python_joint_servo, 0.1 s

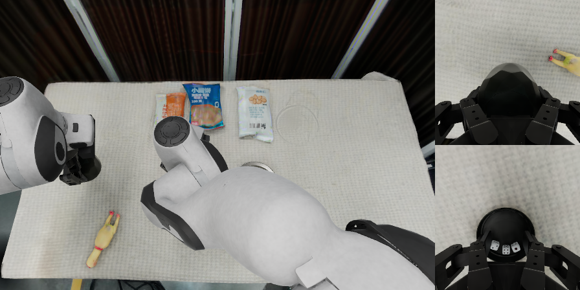R joints 38 34 0 -114 -5 149 8, 479 135 32, 5 -2 -100, -17 -99 1, 43. L joints -27 4 44 -142 -5 145 51, 449 395 138, -1 0 -100, -97 -26 1, 68. Camera 216 33 883, 40 3 -92, 11 -99 1
right.servo_j([0.671, 0.597, 0.007, -1.982, -0.085, 2.602, 0.140])
right.gripper.move(0.043)
left.servo_j([-0.468, 0.066, 0.773, -2.482, -0.079, 2.522, 0.893])
left.gripper.move(0.068)

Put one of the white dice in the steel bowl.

right.servo_j([0.671, 0.593, 0.007, -1.987, -0.085, 2.613, 0.141])
left.gripper.move(0.053)
